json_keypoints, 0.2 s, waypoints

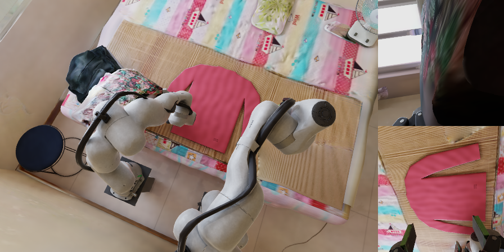R 469 -311 491, 28 10 -95, -96 6 -28, 87. L 385 365 227, -7 100 -4, -1 -4 -100, 38. Camera 70 -92 1338, 25 11 -96, 38 -92 -1
{"right": {"points": [435.3, -323.6, 605.7, 520.8, -314.5, 506.2, 417.8, -308.3, 476.3]}, "left": {"points": [393.1, 245.4, 231.7, 384.8, 364.0, 198.4, 385.1, 366.2, 256.0]}}

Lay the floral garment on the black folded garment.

{"right": {"points": [435.3, -323.7, 605.7, 520.7, -314.6, 506.3, 417.9, -308.4, 476.4]}, "left": {"points": [383.5, 246.7, 232.3, 374.8, 365.9, 217.2, 374.9, 366.8, 237.6]}}
